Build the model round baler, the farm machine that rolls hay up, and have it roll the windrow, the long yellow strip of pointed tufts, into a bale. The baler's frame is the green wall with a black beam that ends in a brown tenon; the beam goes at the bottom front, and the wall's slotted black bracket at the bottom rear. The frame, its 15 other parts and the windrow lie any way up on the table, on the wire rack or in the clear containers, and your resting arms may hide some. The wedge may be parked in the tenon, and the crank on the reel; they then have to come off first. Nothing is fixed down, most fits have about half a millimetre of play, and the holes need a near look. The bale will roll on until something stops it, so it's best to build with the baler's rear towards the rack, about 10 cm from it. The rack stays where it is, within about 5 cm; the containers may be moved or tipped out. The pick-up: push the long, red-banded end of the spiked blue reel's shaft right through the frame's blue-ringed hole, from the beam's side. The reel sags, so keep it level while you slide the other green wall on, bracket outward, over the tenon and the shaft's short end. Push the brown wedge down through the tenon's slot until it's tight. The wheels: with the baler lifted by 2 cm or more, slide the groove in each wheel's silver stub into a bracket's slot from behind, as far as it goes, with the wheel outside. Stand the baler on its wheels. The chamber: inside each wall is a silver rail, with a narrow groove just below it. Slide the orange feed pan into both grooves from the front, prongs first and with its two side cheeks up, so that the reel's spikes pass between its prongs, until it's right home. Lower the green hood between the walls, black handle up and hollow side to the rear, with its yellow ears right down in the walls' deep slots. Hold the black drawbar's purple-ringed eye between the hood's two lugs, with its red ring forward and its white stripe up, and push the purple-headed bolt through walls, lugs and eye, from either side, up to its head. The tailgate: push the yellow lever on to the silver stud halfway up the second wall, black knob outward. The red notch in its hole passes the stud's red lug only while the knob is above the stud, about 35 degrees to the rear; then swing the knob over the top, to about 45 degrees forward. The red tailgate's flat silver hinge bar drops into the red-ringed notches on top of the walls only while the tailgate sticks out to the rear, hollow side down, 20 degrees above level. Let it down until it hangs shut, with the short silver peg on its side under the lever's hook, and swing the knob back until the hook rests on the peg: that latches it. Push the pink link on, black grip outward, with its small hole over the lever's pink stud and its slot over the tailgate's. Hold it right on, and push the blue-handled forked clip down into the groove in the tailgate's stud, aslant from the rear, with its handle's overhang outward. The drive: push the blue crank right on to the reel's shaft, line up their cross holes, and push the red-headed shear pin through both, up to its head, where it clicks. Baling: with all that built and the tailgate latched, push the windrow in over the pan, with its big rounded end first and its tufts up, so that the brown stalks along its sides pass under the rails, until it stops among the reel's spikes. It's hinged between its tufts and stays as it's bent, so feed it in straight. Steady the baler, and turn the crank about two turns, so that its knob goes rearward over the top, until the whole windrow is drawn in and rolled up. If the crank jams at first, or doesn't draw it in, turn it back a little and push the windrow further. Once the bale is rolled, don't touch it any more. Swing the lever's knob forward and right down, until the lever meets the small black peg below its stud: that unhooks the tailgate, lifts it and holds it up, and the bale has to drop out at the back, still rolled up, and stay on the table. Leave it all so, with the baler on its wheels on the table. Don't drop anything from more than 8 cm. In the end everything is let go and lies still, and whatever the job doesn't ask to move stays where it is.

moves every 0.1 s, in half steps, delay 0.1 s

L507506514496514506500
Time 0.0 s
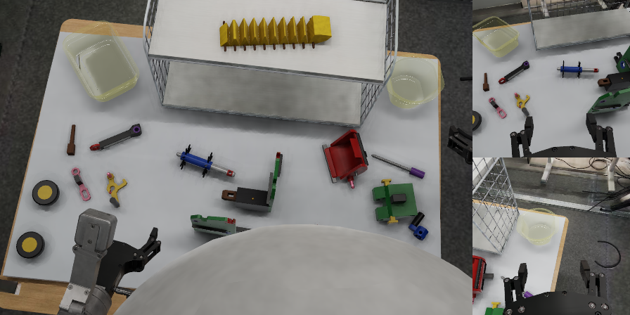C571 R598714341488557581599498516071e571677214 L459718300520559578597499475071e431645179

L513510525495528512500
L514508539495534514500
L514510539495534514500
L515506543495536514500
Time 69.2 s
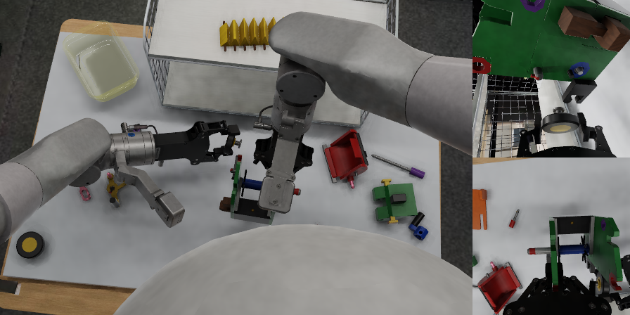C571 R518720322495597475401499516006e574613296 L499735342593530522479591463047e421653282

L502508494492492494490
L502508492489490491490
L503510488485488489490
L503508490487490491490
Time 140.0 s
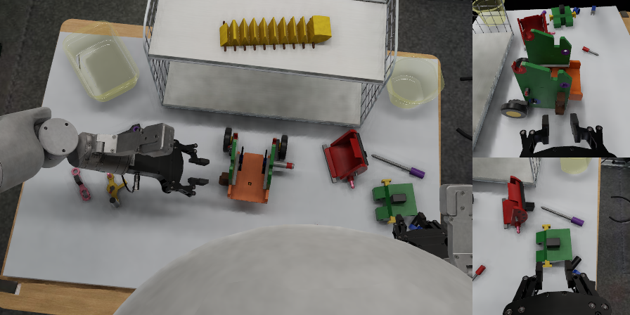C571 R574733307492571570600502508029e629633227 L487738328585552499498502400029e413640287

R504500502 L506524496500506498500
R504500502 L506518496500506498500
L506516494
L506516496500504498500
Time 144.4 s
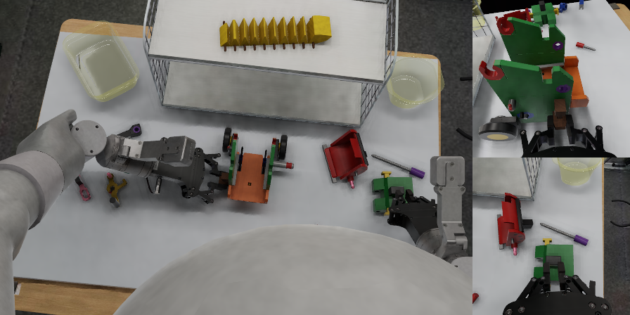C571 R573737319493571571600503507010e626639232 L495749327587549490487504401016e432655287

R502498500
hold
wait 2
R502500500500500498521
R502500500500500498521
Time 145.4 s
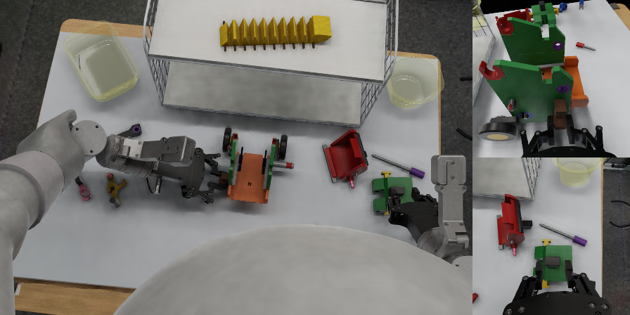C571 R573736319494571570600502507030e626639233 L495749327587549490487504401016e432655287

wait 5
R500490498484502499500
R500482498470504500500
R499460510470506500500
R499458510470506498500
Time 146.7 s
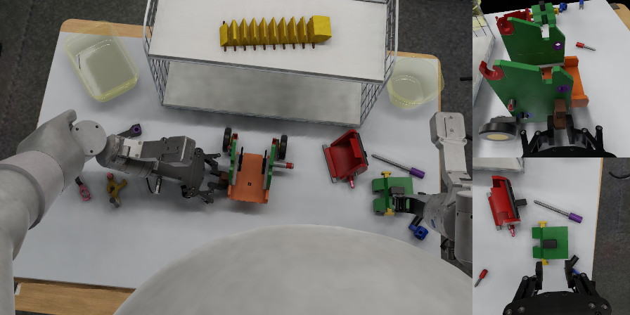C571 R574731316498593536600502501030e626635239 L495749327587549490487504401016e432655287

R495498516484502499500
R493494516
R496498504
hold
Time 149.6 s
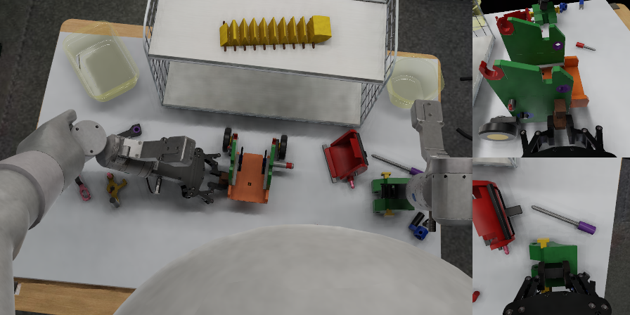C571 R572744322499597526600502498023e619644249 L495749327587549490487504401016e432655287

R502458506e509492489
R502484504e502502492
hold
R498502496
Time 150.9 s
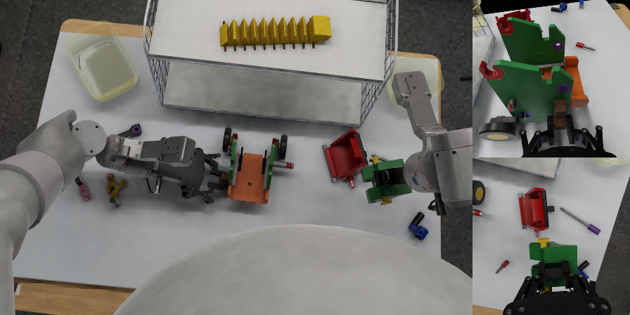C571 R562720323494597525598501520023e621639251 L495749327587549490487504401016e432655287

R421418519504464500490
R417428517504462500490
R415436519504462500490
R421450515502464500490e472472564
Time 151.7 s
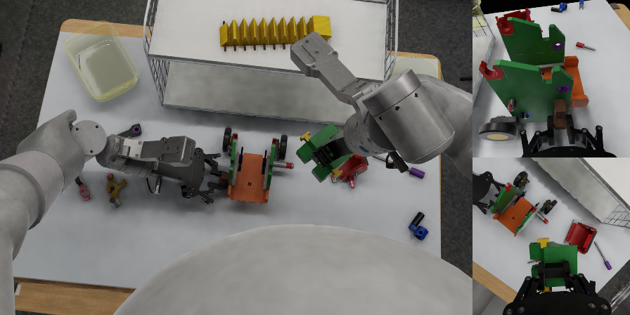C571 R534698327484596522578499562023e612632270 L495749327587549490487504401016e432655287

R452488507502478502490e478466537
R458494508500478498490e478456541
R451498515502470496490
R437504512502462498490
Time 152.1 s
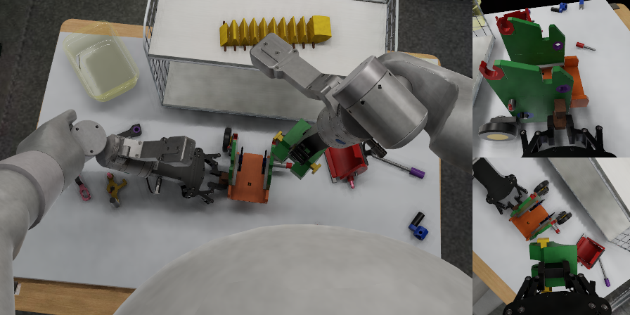C571 R524698328480596519565499576023e606627278 L495749327587549490487504401016e432655287

R440512509502462500490
R450524509502464498490
R456530507502466498490e454442541
R476518505502480498490e470442530
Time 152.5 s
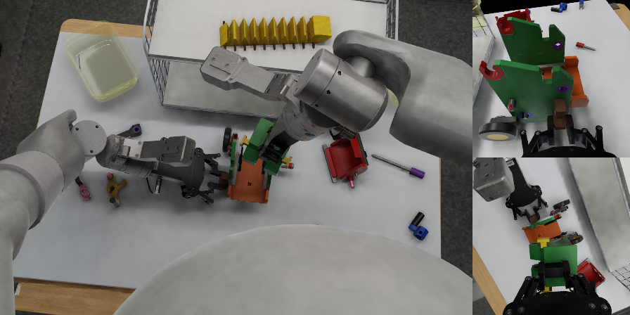C571 R512702329475596513542499591023e598622286 L495749327587549490487504401016e432655287

R491514515504482496490
R489524511502480498490
R486530505500480498490
R492520502500486500490
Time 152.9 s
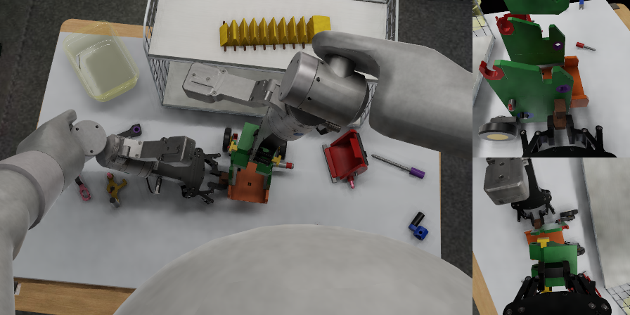C571 R508706330475596510528497596023e592614290 L495749327587549490487504401016e432655287

R496516502502490500490e484480509
R500516502502490500490e484480509
R500514504502490498490
R500514506500492498490
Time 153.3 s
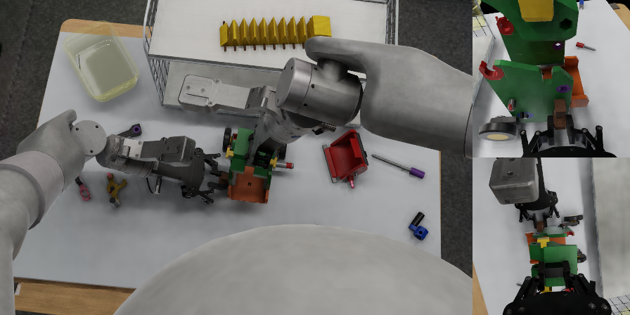C571 R507710330474596509520497598023e589612292 L495749327587549490487504401016e432655287

R498514502500492500490
R500514504500492500490
R500510502
R500504502
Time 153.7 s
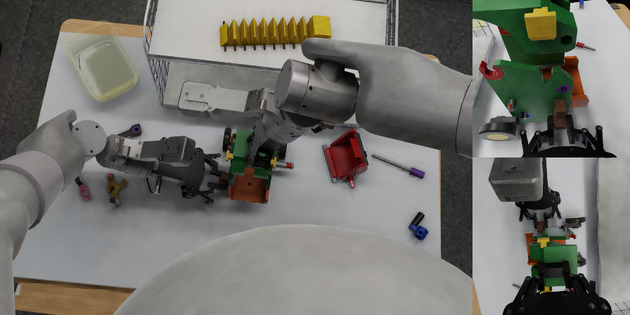C571 R507713330474596507515497599023e587611293 L495749327587549490487504401016e432655287

hold
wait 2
R502504502502498500490
R502508500502496498490
R502510500
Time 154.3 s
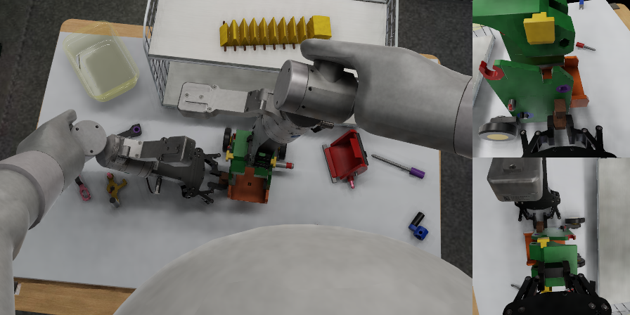C571 R507713331474596507514496599023e587611293 L495749327587549490487504401016e432655287

R500510500
R502512500
R500514500
R500510500
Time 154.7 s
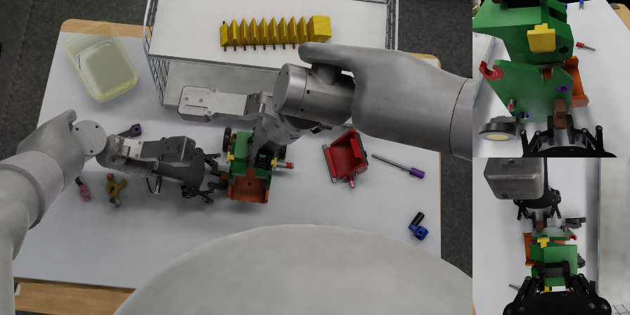C571 R507715331474596507513496599023e586612293 L495749327587549490487504401016e432655287

R500504500
hold
hold
R500512500
R500520500
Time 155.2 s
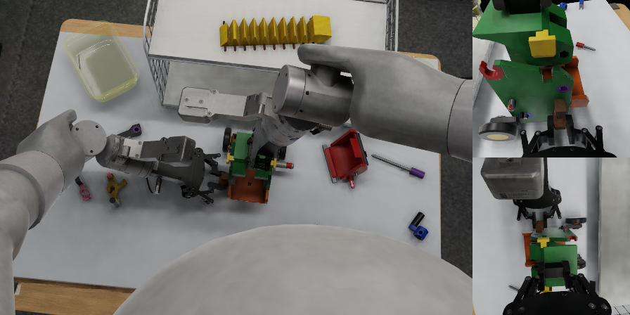C571 R507716331474596507513496599023e586613293 L495749327587549490487504401016e432655287

R500520500
R500516500
R500514500
R500514500
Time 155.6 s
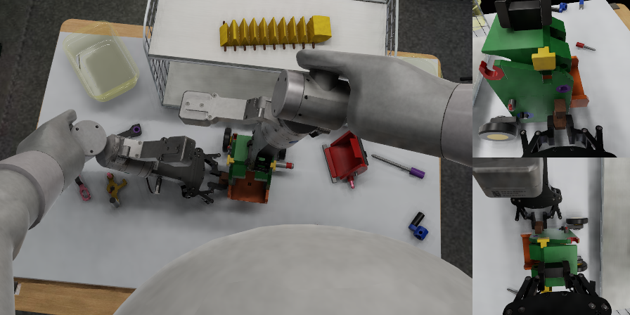C571 R507720331474596507513496599023e585615293 L495749327587549490487504401016e432655287

R500514500
R500514500
R500510500
R500504500
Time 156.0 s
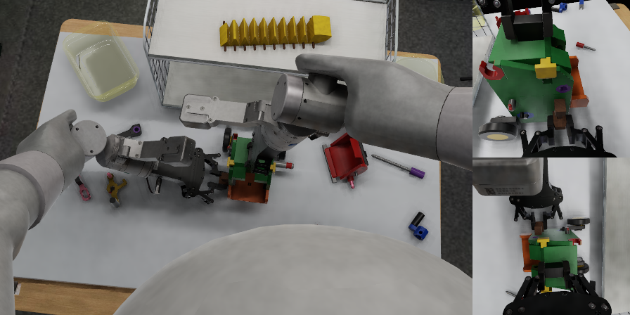C571 R507722331474596507513496599023e584616293 L495749327587549490487504401016e432655287

hold
hold
R500506502
R500512502
R498516500
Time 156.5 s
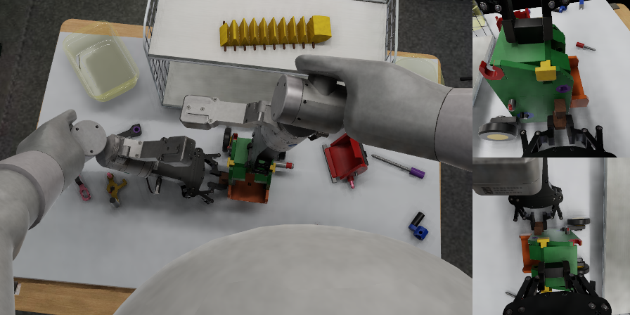C571 R507723331474596507513496599023e584616293 L495749327587549491487504401016e432655287

R498510502
R500510502
R500510500
R500508500
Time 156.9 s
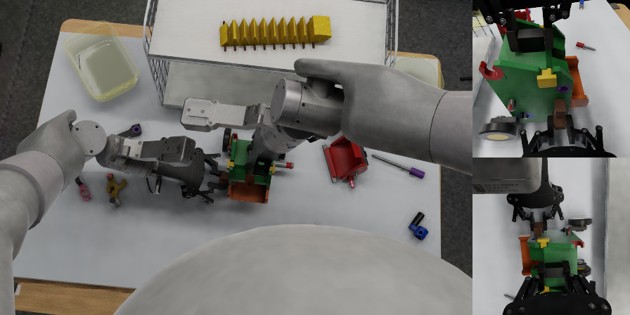C571 R507725331474596507513496599023e583618293 L495749327587549491487504401016e432655287

R500504500
R500504500
R500504500
R500504500
R500504500
R500504500
R500504500
R500504500
R500504500
R500504500
R500504500
R500504500
R500502500 L500500500500500500514
R500500500 L500500500500500500508
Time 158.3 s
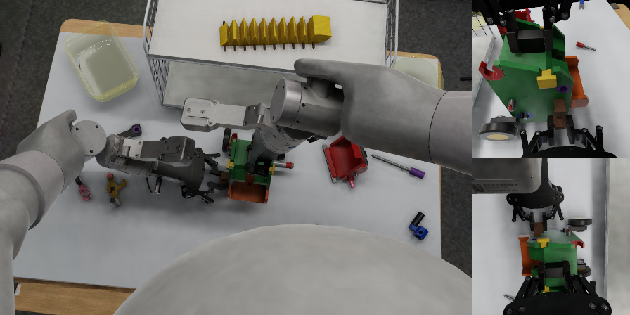C571 R507725331474596507513496599023e583618293 L495749327587549491487504401016e432654287

R500500500500500500514 L490496503500500500505
R500500500500500500508 L480490503
R502492500500500500505 L468482506
R506484500 L460476506
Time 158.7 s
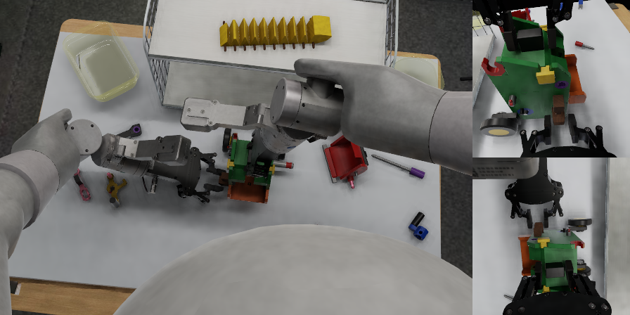C571 R507725331474596507513496599031e583618293 L493747327587549490487504401023e429653287

R510470499 L455482511498494506500
R512462499 L451488515497490512500
R506474500 L441486519497486514500
R504490500 L433484522497484514500
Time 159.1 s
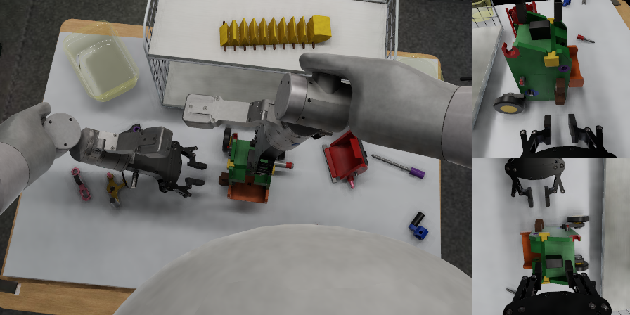C571 R508720331474596508512496599031e585615293 L484744330584553494492502400023e420647288

R502498498 L437484520497486514500
L439484520497486514500
L435482522497486514500e453468481
L431482522497486514500e455470479
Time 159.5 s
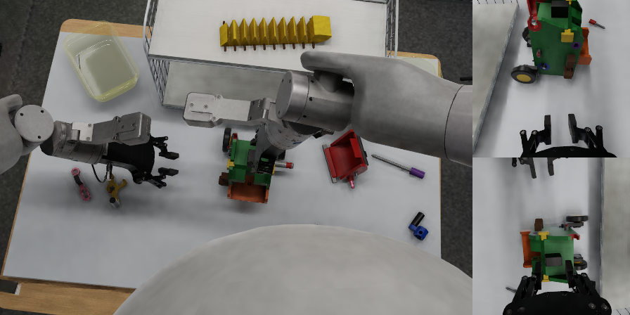C571 R508720331474596508513496599031e586614293 L471742333578562501502499400023e411638287

L433478524497484512500
L433480522497484514500
L431482522499484514500
L431484522497484516500
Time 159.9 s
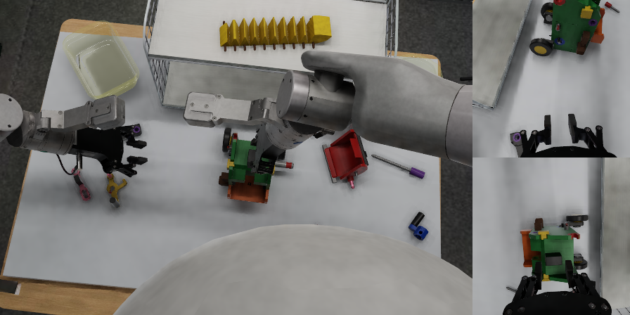C571 R509720331474596507513496599031e586614293 L457738338571570507513498401023e403632283

L433486522497484516500
L441486521497484514500
L463492512499490510500
L471496512499490510500
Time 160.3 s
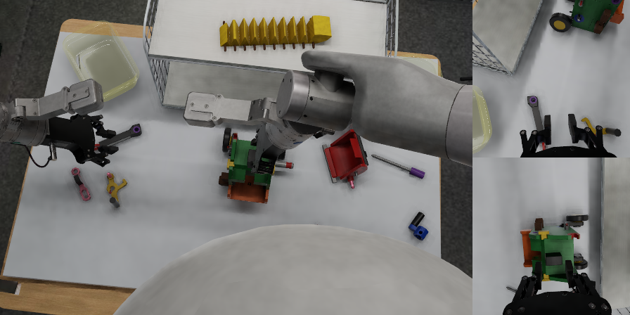C571 R509720331474596507513496599031e586614293 L445736342563577513523497403023e398627281

L471500512497488512500
L469500512497488512500e489494487
L477500509499490510500e489498489
L484498507498492506500
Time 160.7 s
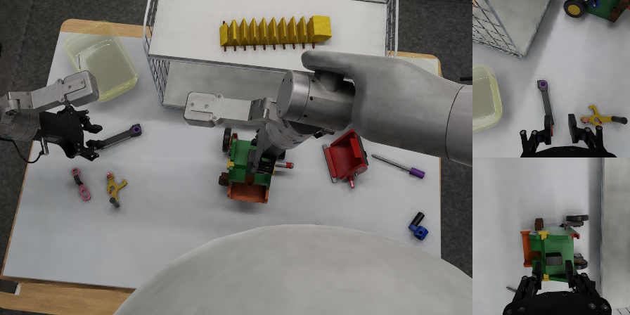C571 R509720331474596507513496599031e586614293 L439735344555582516531498405023e396625279

L490504505498492506500
L494508508498492508500
L496510506498492508500
L498510506498490508500
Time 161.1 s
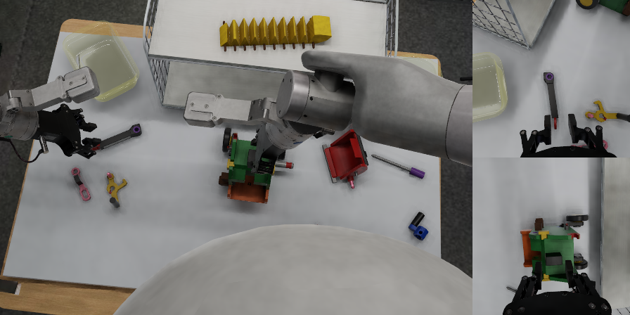C571 R509720331474596507513496599031e586614293 L437737345550585518536499407023e396624279

L498512504497490510500
L498508502498494508500
hold
hold
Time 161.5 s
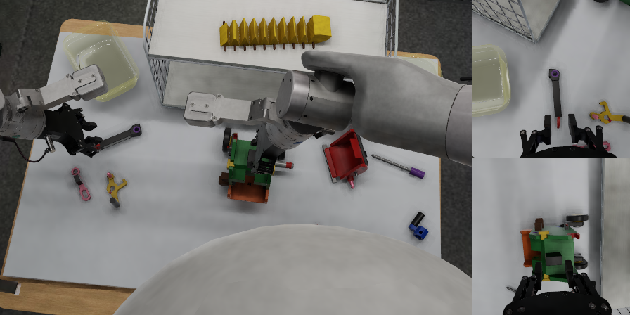C571 R509720331474596507513496599031e586614293 L437738346544588520541500409023e396624279

hold
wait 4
L506512504
L510522505
L520540507498498498500
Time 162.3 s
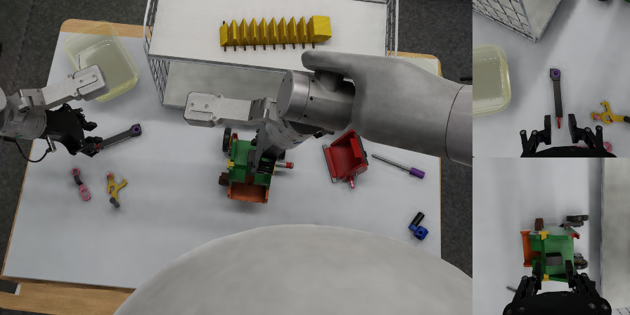C571 R509720331474596507513496599031e586614293 L437740347543588520542500409023e397625280

L525552511
L527552508
L522546507
L516534507
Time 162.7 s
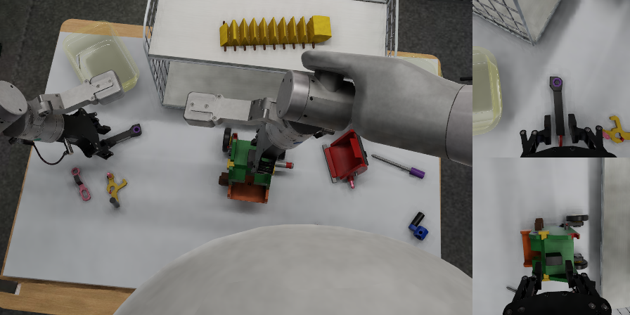C571 R509720331474596507513496599031e586614293 L441749348544588520542499409023e403631284

L514524505
L508512504500498500477
L504504500500498500477
L502500500500500500488
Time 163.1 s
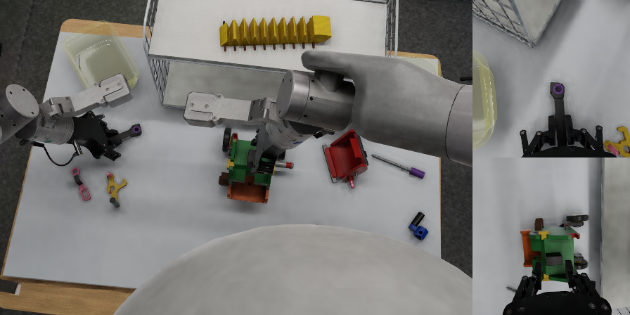C571 R509720331474596507513496599031e586614293 L443753349543588520543499410012e407635285

L502500498500500498490
L502500500500500498490
L502500500500500500490
L500492500
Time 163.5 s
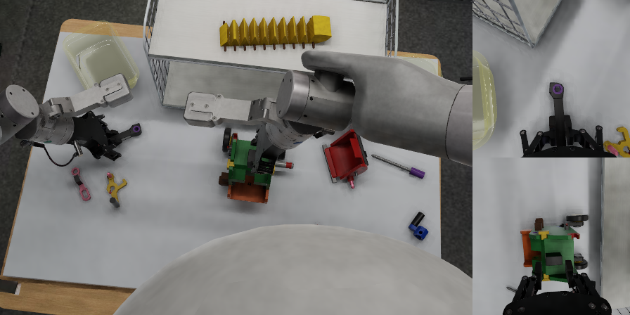C571 R509720331474596507513496599031e586614293 L443753349544588520543499410011e406635285

L502482500
L498460502
L500442502
L498458504
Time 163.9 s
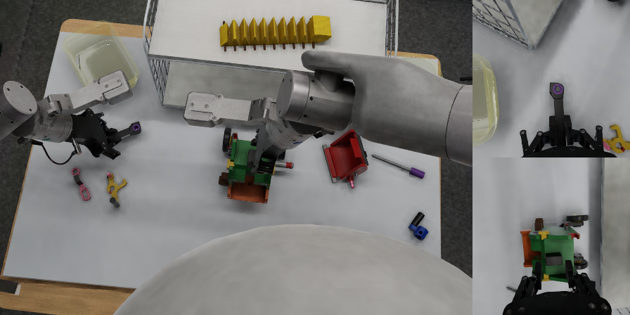C571 R509720331474596507513496599031e586614293 L443748349543588520543499410011e404632284

L500484504e489498491
Le498508492
hold
hold
